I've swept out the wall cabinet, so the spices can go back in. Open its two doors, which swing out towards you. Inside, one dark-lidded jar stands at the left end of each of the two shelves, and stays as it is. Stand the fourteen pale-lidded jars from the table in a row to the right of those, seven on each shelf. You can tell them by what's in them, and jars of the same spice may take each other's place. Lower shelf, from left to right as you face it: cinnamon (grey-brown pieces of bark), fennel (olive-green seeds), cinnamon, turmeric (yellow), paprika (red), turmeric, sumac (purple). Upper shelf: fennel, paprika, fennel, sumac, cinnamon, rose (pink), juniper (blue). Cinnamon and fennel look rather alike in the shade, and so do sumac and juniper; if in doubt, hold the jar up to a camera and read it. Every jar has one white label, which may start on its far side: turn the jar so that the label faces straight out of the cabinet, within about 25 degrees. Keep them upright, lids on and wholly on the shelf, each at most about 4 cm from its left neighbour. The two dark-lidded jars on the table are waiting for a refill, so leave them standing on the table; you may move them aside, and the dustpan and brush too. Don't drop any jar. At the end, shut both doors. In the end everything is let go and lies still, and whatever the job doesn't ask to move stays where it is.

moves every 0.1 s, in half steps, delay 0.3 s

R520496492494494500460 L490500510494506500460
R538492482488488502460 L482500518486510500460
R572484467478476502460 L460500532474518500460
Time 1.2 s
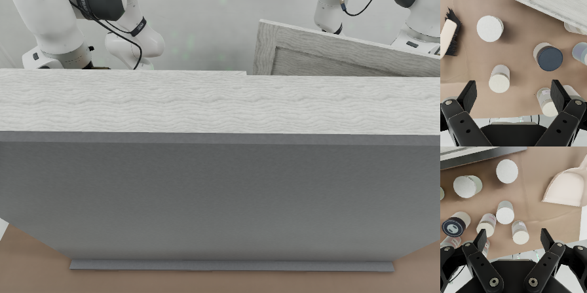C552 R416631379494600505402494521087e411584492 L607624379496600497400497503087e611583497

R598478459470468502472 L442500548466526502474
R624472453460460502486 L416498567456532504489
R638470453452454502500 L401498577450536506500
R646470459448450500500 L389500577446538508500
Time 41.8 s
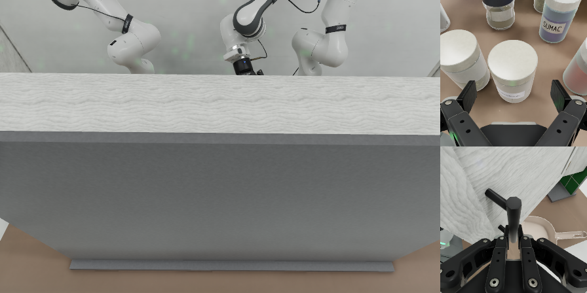C552 R338632422571565474465500406016e350611539 L538687453531559425407503464088e615584534

R506496492 L500492502
R506496492 L498494502
R506496492
R506496492
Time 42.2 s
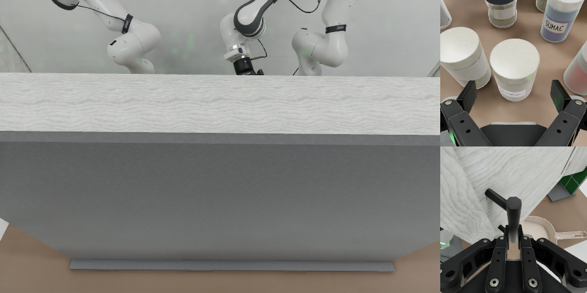C552 R338632422571565474465500406016e350611539 L539687454531560426408501462088e615584534

R506496492 L500506502
R506496492 L500504500
R506496492
R506496492
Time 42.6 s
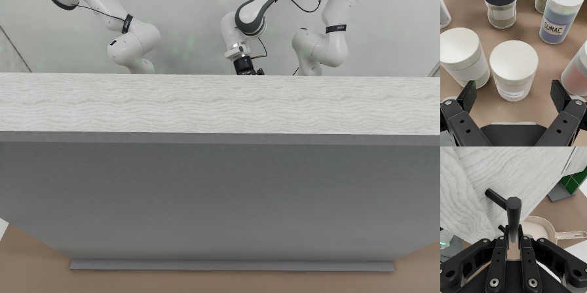C552 R338632422571565474465500406016e350611539 L538686454530560426408499462088e616584535

R506496492
R506496492 L504512486
R506496492 L510524470
R506496492 L516534454
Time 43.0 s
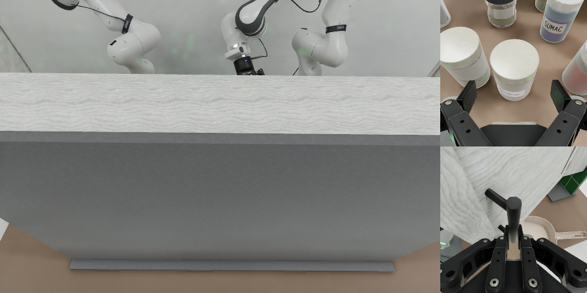C552 R338632422571565474465500406016e350611539 L539686454530560426407500462088e616584535

R506496492 L516540440
R506496492 L514542440
R506496492 L510544444
R506496492 L506544452
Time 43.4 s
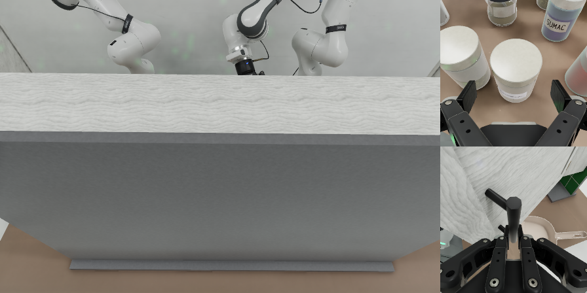C552 R338632422571565474465500406016e350611539 L540689452530561427407500463088e616584535

R506496492 L504544456
R506496492 L502542460
R506496492 L502540462
R506496492 L500532472
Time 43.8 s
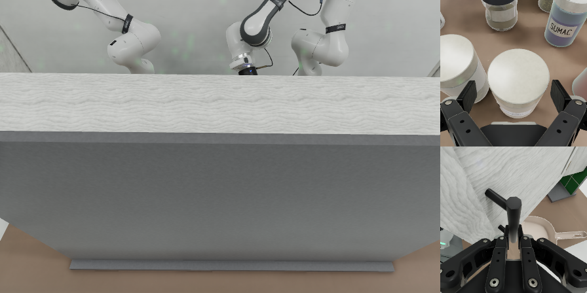C552 R338632422571565474465500406016e350611539 L544693445530561427407501463088e613584534

R506496492 L496524480
R506496492 L492518484
R506496492 L492514486
R506496492 L492514486
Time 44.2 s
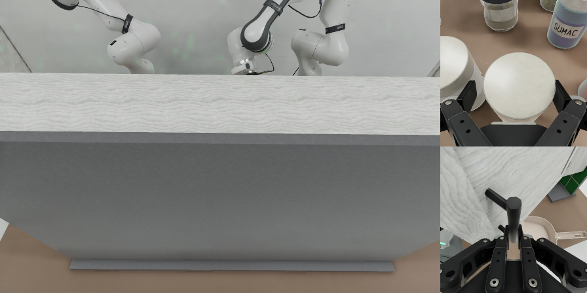C552 R338632422571565474465500406016e350611539 L545696441530561427407502463088e611583531

R506496492 L492514486
R506496492 L492516490
R506496492 L492512494
R506496492 L492506496
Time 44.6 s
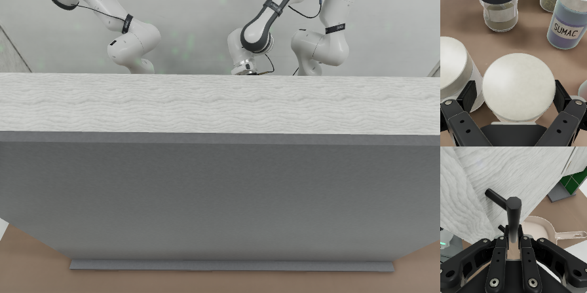C552 R338632422571565474465500406016e350611539 L545696441530561426407501463088e610583530

R506496492 L490498498
R506496492 L492494498
R506496492 L496494500
R506496492 L502494500
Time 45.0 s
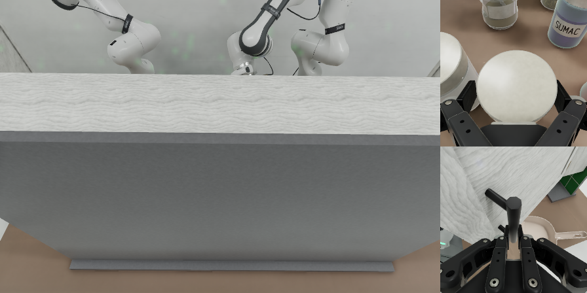C552 R338632422571565474465500406016e350611539 L545699440530561427407501462088e608582528

R506496492 L504496500
R506496492 L506496500
R506496492 L506496500
R506496492 L506496500
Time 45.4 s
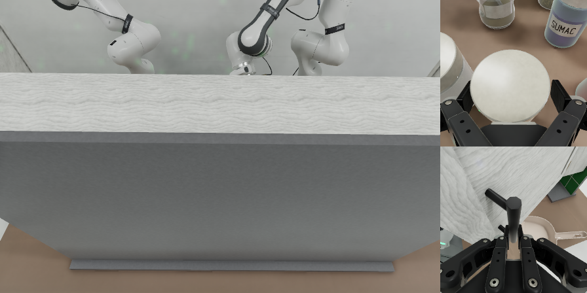C552 R338632422571565474465500406016e350611539 L544699439530561427407500463088e608582527

R506496492 L506496500
R506496492 L506496500
R506496492 L504496500
R506496492 L504496500
R506496492 L502496502
R506496492 L502498502
R506496492
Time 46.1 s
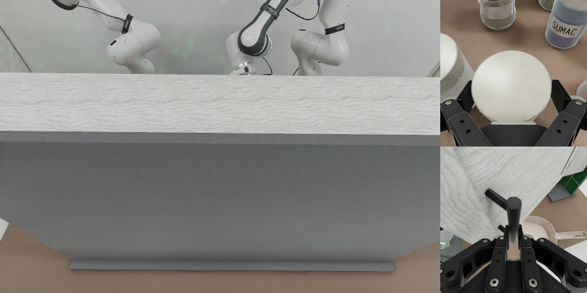C552 R338632422571565474465500406016e350611539 L544698439530561427407501462088e608582527

R506496492
R506496492 L502498500498500500460
R506496492 L502498500498500500460
R506496492 L502498500498500500460
R506496492 L502498500500500502460
R506496492 L500498500500500502460
R506496492 L500498500500500502460
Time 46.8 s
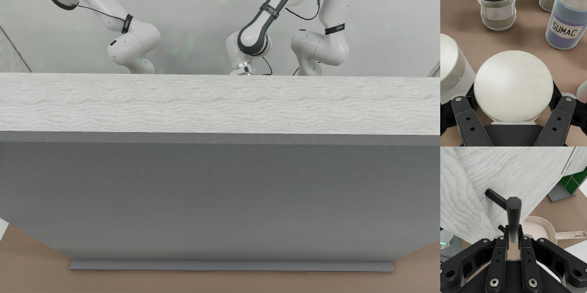C552 R338632422571565474465500406016e350611539 L544698439531560426407501462076e608582527

R506496492
R506496492
R506496492
R506496492
R506496492
R506496492
R506496492
R506496492
R506496492 L500470496
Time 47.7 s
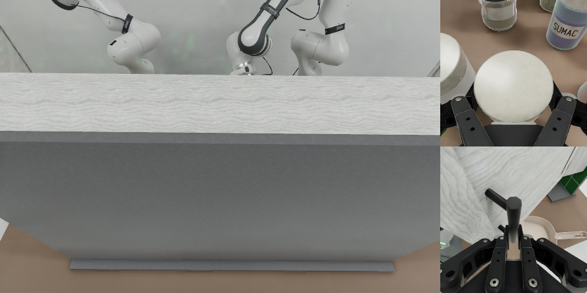C552 R338632422571565474465500406016e350611539 L544698440530560426407500462076e608582528

R506496492 L502442494
R506496492 L510416472
R506496492 L516398454
R506496492 L527392422
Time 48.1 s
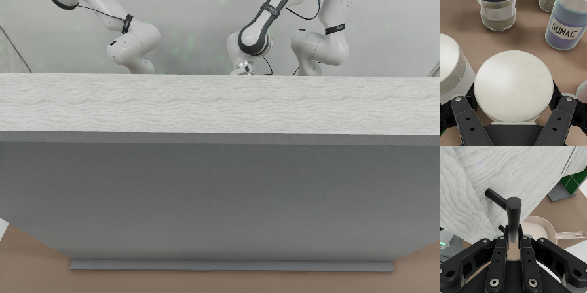C552 R338632422571565474465500406016e350611539 L544697439530560426407499462076e609583529

R506496492 L537394398
R506496492 L543402378504502496490
R506496492 L547408362504502496490
R506496492 L547412352504504494490
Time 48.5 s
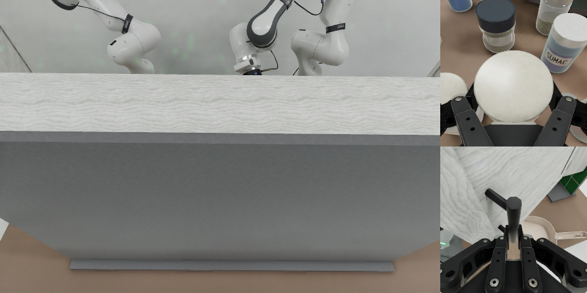C552 R338632422571565474465500406016e350611539 L547683431530559425408498462076e615584535

R506496492 L547416348504506494490
R506496492 L547420344502506494490
R506496492 L547426342502506494490
R506496492 L547438336504506492490
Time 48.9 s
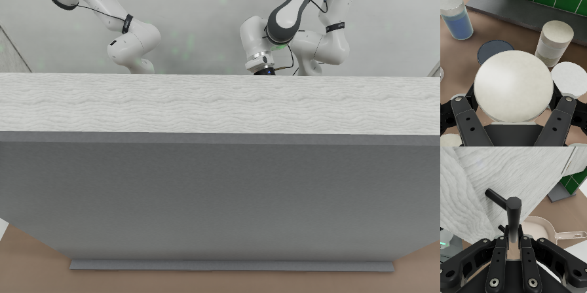C552 R338632422571565474465500406016e350611539 L555669412529560426408497462076e617584536

R506496492 L547450330506506492490
R506496492 L549462320506508492490
R506496492 L551472314506510494490
R506496492 L557488312506512494490
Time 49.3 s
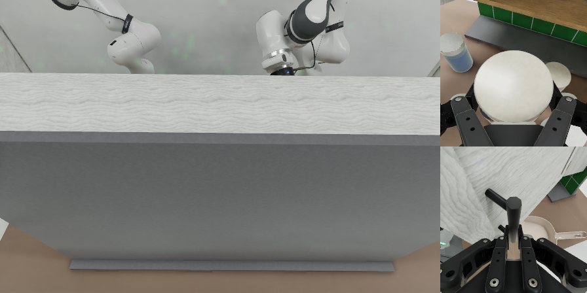C552 R338632422571565474465500406016e350611539 L565654393527559424407496464076e616583533

R506496492 L561498312506514492490
R506496492 L555514332506514492490
R506496492 L547526352504512492490
R506496492 L525530394504508492490
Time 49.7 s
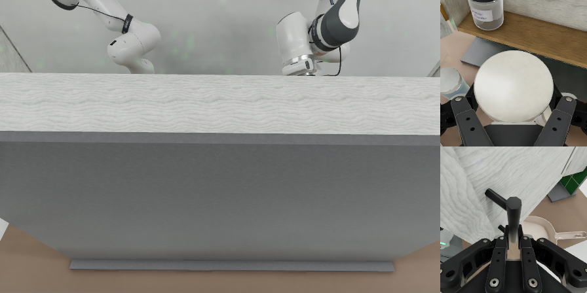C552 R338632422571565474465500406016e350611539 L575646371523559423405496469076e613582521

R506496492 L508530430504506492490
R506496492 L496524454504504492490
R506496492 L494520468504504492490
R506496492 L498518472504502492490
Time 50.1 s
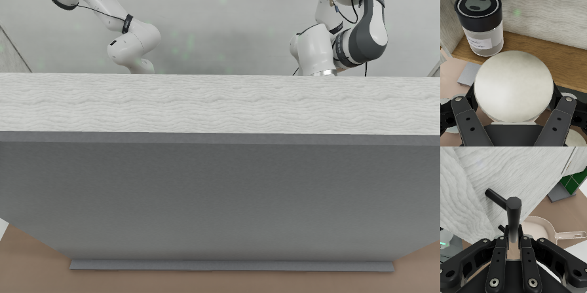C552 R338632422571565474465500406016e350611539 L582646354520560422404497473076e611581509

R506496492 L498520472504502494490
R506496492 L498520474504500494490
R506496492 L498520478
R506496492 L500514484
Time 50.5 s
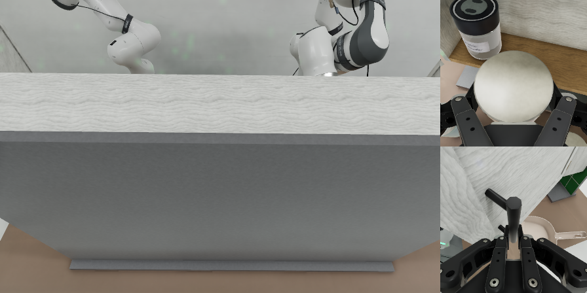C552 R338632422571565474465500406016e350611539 L582646352519560422403498475076e611582506

R506496492 L502506494
R506496492 L504498502
R506496492 L504492506
R506496492 L502492510
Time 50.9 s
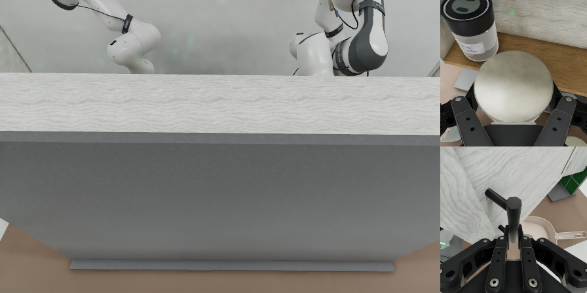C552 R338632422571565474465500406016e350611539 L581650349520561423403500475076e610582502

R506496492 L502494510
R506496492 L502496510
R506496492 L502496510
R506496492 L502496510
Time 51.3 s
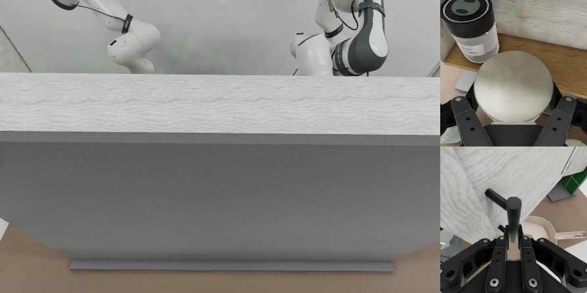C552 R338632422571565474465500406016e350611539 L581649348521561423403501475076e609582502

R506496492 L502498510
R506496492 L502500510
R506496492 L502504508
R506496492 L502506506
R506496492 L502504504
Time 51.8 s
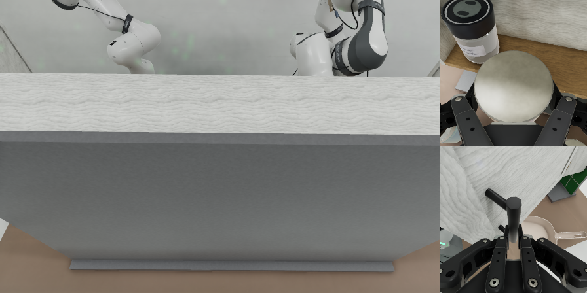C552 R338632422571565474465500406016e350611539 L581648348521560423403501474076e609582502

R506496492
R506496492
R506496492
R506496492
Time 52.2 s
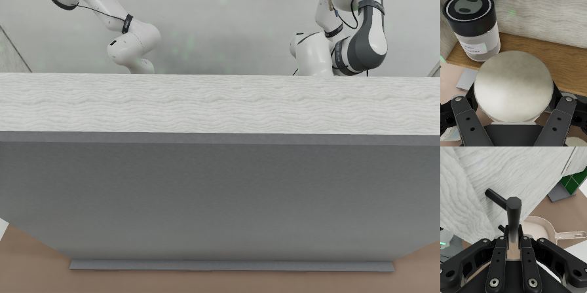C552 R338632422571565474465500406016e350611539 L582649349521561423403501474076e610582503

R506496492 L500500476
R506496492 L500502452
R506496492 L499502428
R506496492 L499506404
R506496492 L495512386
R506496492 L493518378
R506496492 L491520376
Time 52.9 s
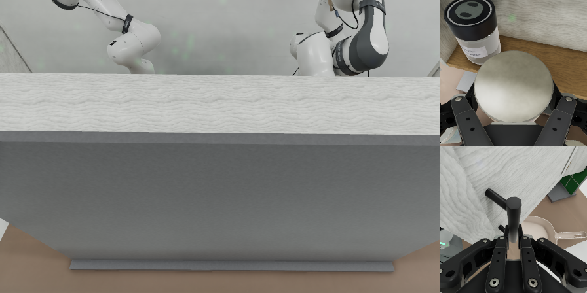C552 R338632422571565474465500406016e350611539 L582648347521560423403501474076e609582501

R506496492 L491520376
R506496492 L491518380
R506496492 L491518384
R506496492 L491520410
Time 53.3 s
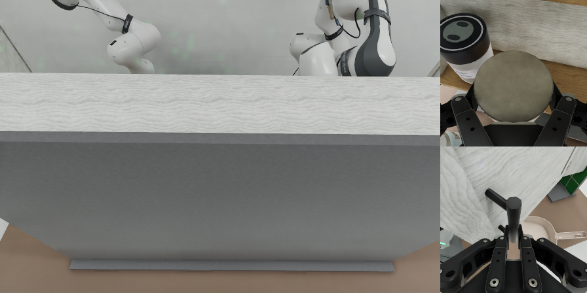C552 R338632422571565474465500406016e350611539 L583648333522560423404502474076e607585489

R506496492 L492524436
R506496492 L494526458
R506496492 L494526470
R506496492 L496520476
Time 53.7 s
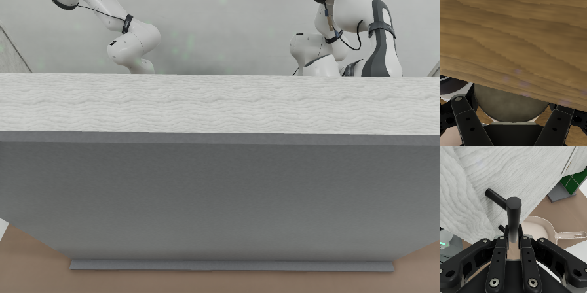C552 R338632422571565474465500406016e350611539 L582649322522560423403502474076e605589480

R506496492 L496516476
R506496492 L496516476
R506496492 L496516476
R506496492 L496516476
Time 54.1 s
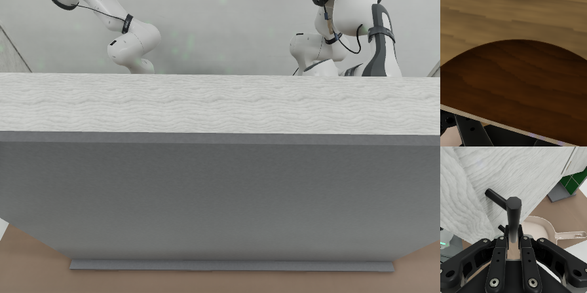C552 R338632422571565474465500406016e350611539 L582650322522560423403502474076e605590478

R506496492 L496514478
R506496492 L496512480
R506496492 L496506486
R506496492 L496504494
R506496492 L496504500
R506496492 L498504504
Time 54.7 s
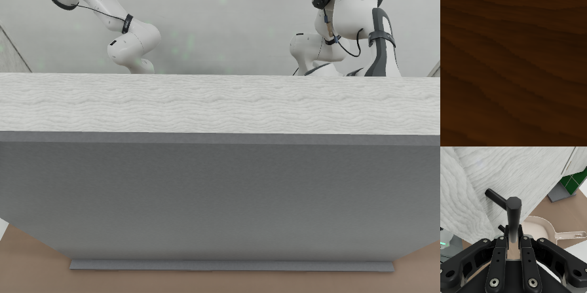C552 R338632422571565474465500406016e350611539 L582652319522560423404501474076e605591476

R506496492 L498502504
R506496492 L498502504
R506496492 L500502504500502502514
R506496492 L500504504500500502512
R506496492 L500504504500500500512
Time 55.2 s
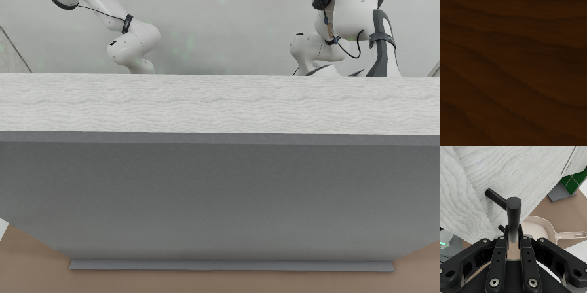C552 R338632422571565474465500406016e350611539 L582652318521560423403501474076e604591475

R506496492 L502504506500500500508
R506496492 L502504506
R506496492 L502504506
R506496492 L504504506
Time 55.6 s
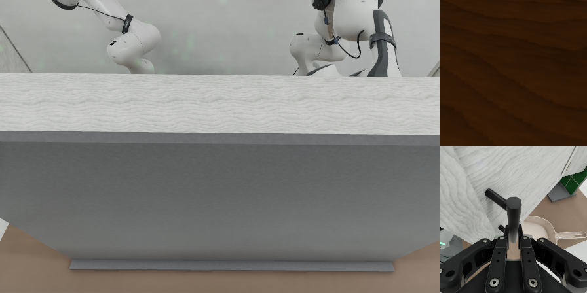C552 R338632422571565474465500406016e350611539 L581652318520560423403500475088e605591475

R506496492 L504504506
R506496492 L502502504
R506496492 L502498504
R506496492 L502496504
R506496492 L502496502
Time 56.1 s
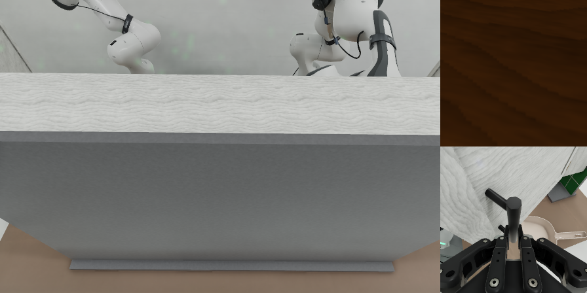C552 R338632422571565474465500406016e350611539 L581652318520561423403500475088e605591475

R506496492 L502496502
R506496492 L502496502
R506496492 L502496504
R506496492 L500492512
R506496492 L500486518
R506496492 L498480528
R506496492 L494476534
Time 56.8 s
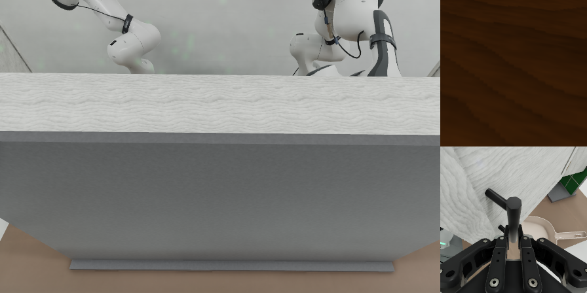C552 R338632422571565474465500406016e350611539 L582652319520560423403500475088e605591476

R506496492 L490474540
R506496492 L486474542
R506496492 L480464558
R506496492 L477454572
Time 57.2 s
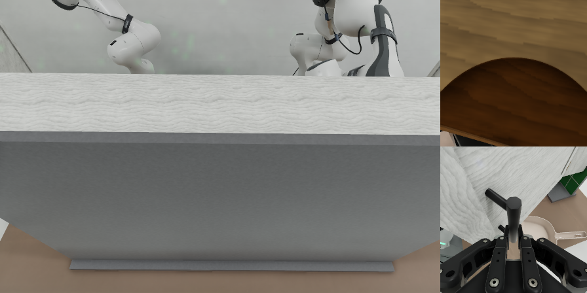C552 R338632422571565474465500406016e350611539 L582649321520560422403500475088e605589479

R506496492 L473454596502500498500
R506496492 L471458614502502498500
R506496492 L469486632498510498500
R506496492 L473514640496516496500
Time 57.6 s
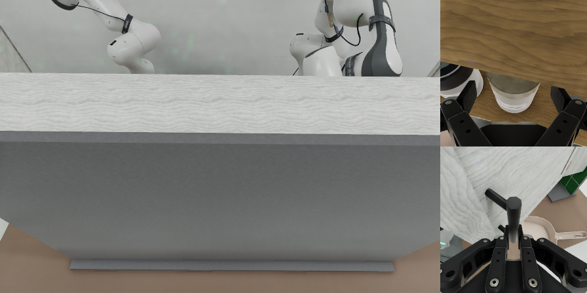C552 R338632422571565474465500406016e350611539 L578642329518559421403499477088e607586488

R506496492 L469542652492526498500
R506496492 L465560660490532498500
R506496492 L463570662490534500500
R506496492 L463570662490532500500
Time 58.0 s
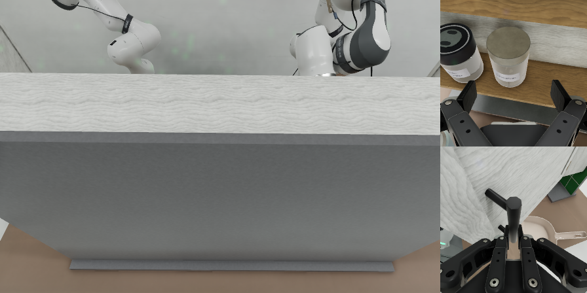C552 R338632422571565474465500406016e350611539 L573641347512556418401500486088e609582503

R506496492 L461564650490530500500
R506496492 L457558638490528500500
R506496492 L449556626490528502500
R506496492 L441556620490528502500
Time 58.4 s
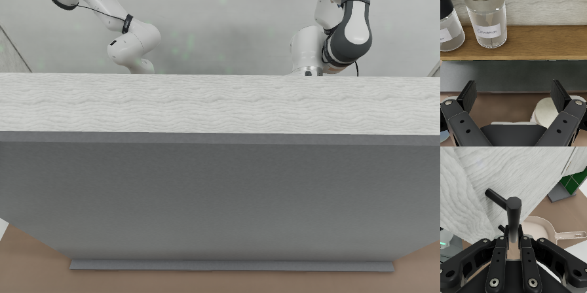C552 R338632422571565474465500406016e350611539 L566653369497552415400500504088e611581516

R506496492 L425562611492530502500
R506496492 L417566603492530502500
R506496492 L411570583494526502500
R506496492 L406572567496522502500
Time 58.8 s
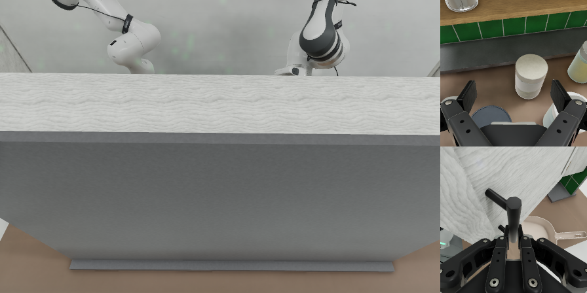C552 R338632422571565474465500406016e350611539 L559666391482551416402500521088e614582526

R506496492 L412560539496516502500
R506496492 L420554515498512500500
R506496492 L444534490498506500500
R506496492 L462516476
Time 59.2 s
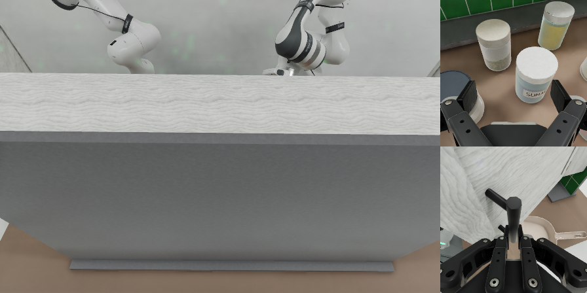C552 R338632422571565474465500406016e350611539 L547680407470552420406500535088e619582525

R506496492 L474500468
R506496492 L476486466494500502500
R506496492 L476480466494500504500
R506496492 L476480466494500504500
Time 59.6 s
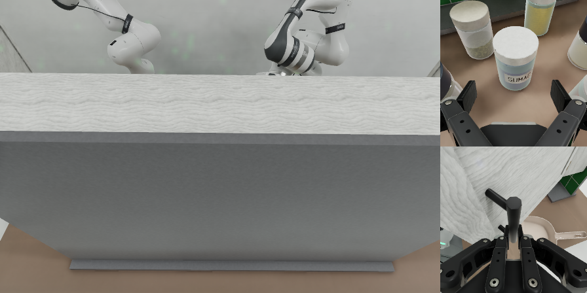C552 R338632422571565474465500406016e350611539 L541688412467554423408500539088e618582521

R506496492 L478486472
R506496492 L484496480
R506496492 L490504490
R506496492 L496506496
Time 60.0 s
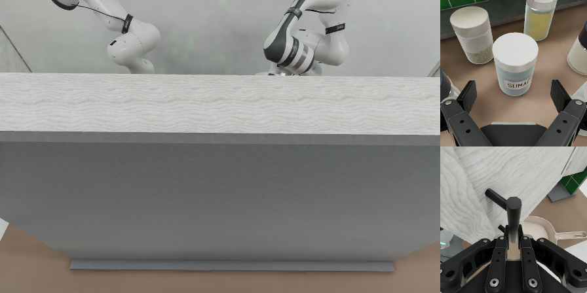C552 R338632422571565474465500406016e350611539 L540686410467552422408500539088e617582520

R506496492
R506496492 L504498502
R506496492 L504494504
R506496492 L504494504
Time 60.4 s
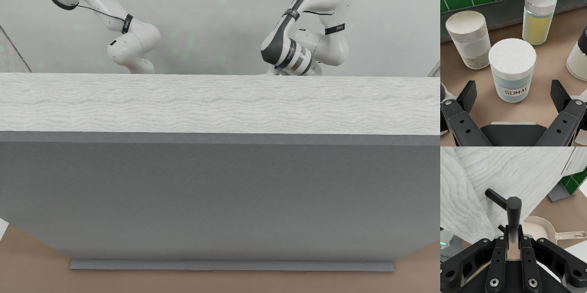C552 R338632422571565474465500406016e350611539 L538687407466552422408500539088e616581517

R506496492 L504494504
R506496492 L504494504
R506496492 L504494504
R506496492 L502494504
R506496492 L502494504
R506496492 L502494504
R506496492 L502494504
R506496492 L502496506
R506496492 L504498506
R506496492 L504500506
R506496492 L502502504
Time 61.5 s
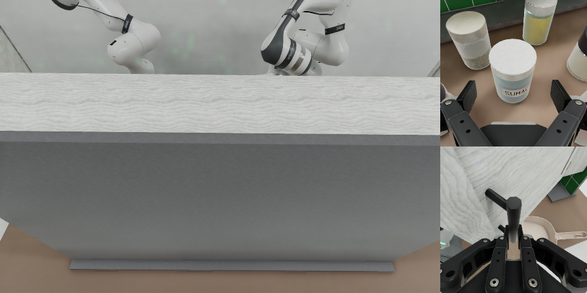C552 R338632422571565474465500406016e350611539 L538686407466552421408500539088e616581517

R506496492
R506496492
R506496492
R506496492
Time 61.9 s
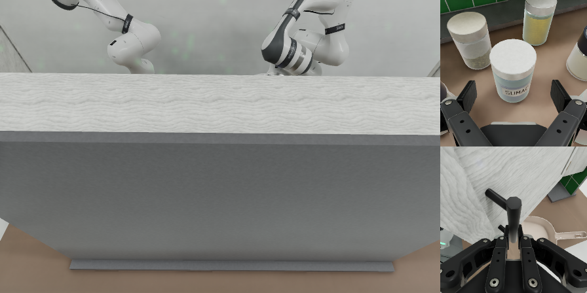C552 R338632422571565474465500406016e350611539 L538686408466552421408500539088e616581518

R506496492 L492512482
R506496492 L486524464
R506496492 L478536446
R506496492 L468550430
R506496492 L459560424
R506496492 L455566422
R506496492 L457564428
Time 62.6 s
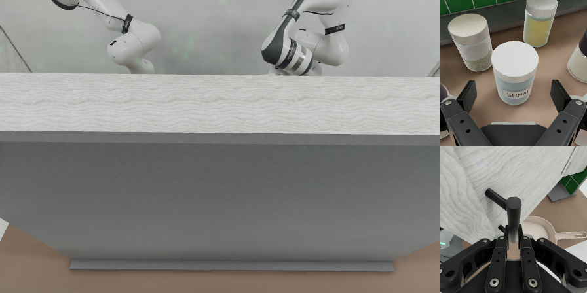C552 R338632422571565474465500406016e350611539 L538686405466550421408499539088e614581514

R506496492 L464558434
R506496492 L468552440
R506496492 L472546444
R506496492 L478536456
